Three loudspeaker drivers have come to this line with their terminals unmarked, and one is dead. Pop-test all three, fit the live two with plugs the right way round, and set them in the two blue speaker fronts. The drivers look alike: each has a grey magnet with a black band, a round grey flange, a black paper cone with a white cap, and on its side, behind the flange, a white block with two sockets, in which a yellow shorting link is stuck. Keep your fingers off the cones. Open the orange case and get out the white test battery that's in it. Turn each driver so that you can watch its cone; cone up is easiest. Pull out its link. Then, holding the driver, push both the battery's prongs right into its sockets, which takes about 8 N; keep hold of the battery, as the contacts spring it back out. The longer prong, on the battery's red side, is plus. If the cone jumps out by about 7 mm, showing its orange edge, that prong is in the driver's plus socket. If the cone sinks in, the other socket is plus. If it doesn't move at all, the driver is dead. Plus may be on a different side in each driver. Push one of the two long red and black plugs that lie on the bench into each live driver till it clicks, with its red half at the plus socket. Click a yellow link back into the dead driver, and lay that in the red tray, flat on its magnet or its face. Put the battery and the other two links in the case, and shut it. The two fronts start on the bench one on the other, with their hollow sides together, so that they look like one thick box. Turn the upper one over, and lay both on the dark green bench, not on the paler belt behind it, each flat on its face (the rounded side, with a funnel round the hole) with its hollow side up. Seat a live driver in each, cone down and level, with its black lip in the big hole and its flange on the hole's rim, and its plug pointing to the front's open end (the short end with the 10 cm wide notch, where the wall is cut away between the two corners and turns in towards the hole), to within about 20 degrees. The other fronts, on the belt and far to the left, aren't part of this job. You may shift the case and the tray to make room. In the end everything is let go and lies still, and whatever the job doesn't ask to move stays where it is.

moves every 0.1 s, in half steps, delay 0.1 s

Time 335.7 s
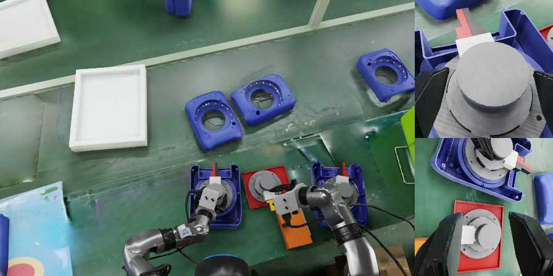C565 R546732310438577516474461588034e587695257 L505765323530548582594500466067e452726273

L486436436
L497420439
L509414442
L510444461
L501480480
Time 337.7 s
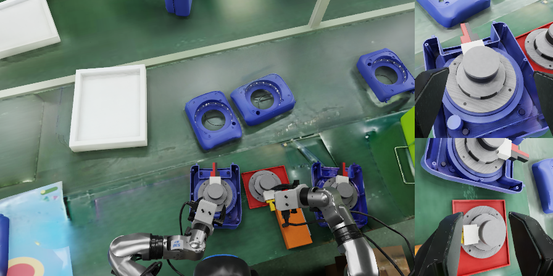C565 R549738313436573524495464593034e587698257 L504749311531549582594499465067e446719271

R518540534489540518508
R516540533489538518511
R519540532489538518507
R519540532489540520511
R519540532489540520508
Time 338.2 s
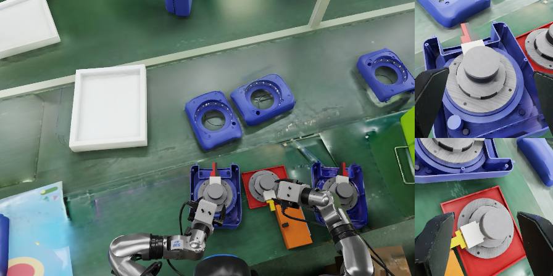C565 R552746320435567536524473593050e587702259 L504749311531549582594499465067e446719271

R517542529489540520511
R517542529489540518508
R516544525487540517509
R515544523487540517506
R512546518487538517500
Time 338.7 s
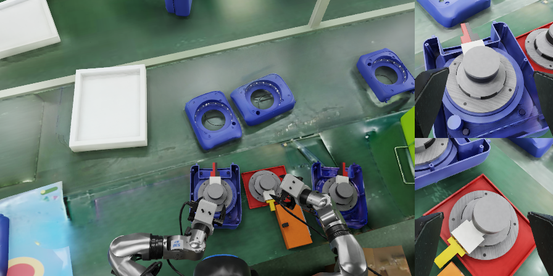C565 R555756326439561550554486583066e586709261 L504749311531549582594499465067e446719271

R509542513490534516500
R506530510493526511500
R503524505496518507500
R499520504498510506500
R499520502499508504500
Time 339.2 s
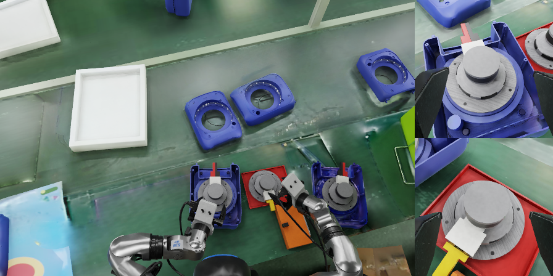C565 R557764328445560558571498570067e585714261 L504749311531549582594499465067e446719271

R499514504499506504500
R497514503499506504500
R498516501499506504500
R498516501
R498510501
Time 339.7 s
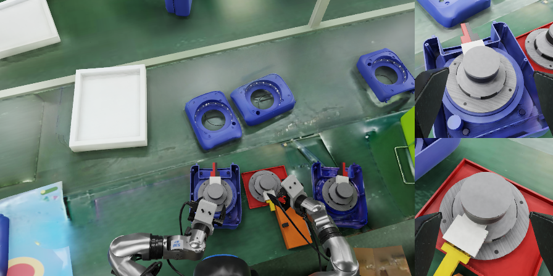C565 R557768328446559560574500567067e584716261 L504749311531549582594499465067e446719271

R498504501
hold
R496502499
R494502498
R494502498
R497502497
hold
R489512510
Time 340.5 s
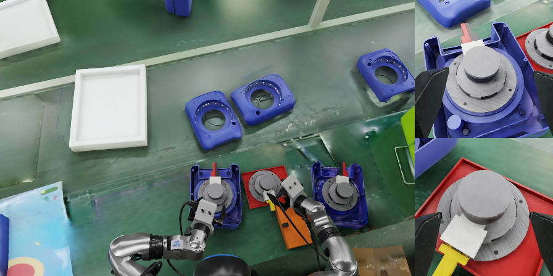C565 R557768328446559561575500566067e583718262 L504749311531549582594499465067e446719271

R483522518502500501500
R485526525
R499514518
R500510515
R494508513
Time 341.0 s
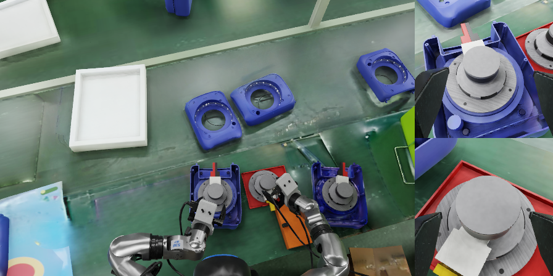C565 R554773332446558562576501565067e580722265 L504749311531549582594499465067e446719271

R490510514502500501500
R495506511
R496506509
R493504511
R491506512
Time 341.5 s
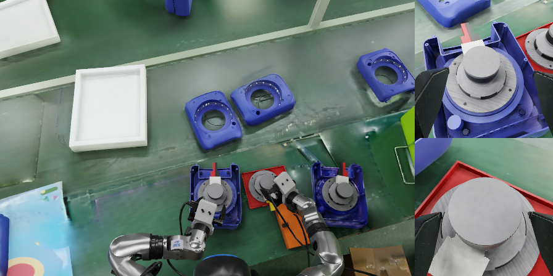C565 R552775334446557562576501565067e578724267 L504749311531549582594499465067e446719271

R493504511
R496502507
R499500504
R498498501501498498460
R498498501501498498460
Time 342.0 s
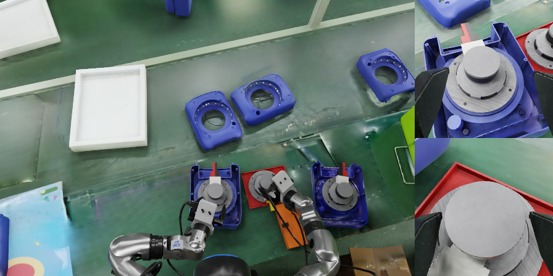C565 R552776335446557562576501565060e576725268 L504749311531549582594499465067e446719271

R498496501502498501460
R498496501500498500460
R499496504502498501460
R499498502500498500460
R501498502
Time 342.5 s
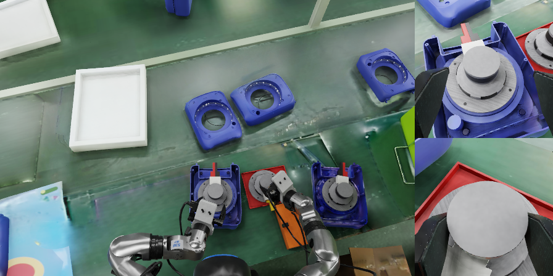C565 R551776335446557561575501566052e576725268 L504749311531549582594499465067e446719271

R499498502
hold
hold
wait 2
R498470499
R500440500
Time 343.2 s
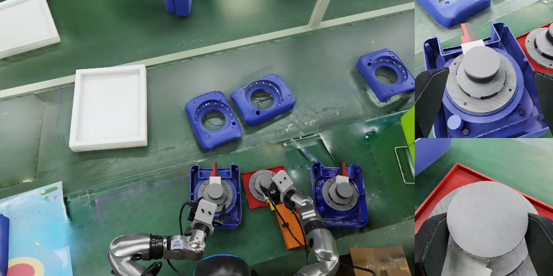C565 R552775335446558561575500566052e576724268 L504749311531549582594499465067e446719271

R494438498
R491434510501512511490
R492430516502524517490
R482428528502534523490 L508500508513500506494
R472436534499536527490 L514498518527498509494
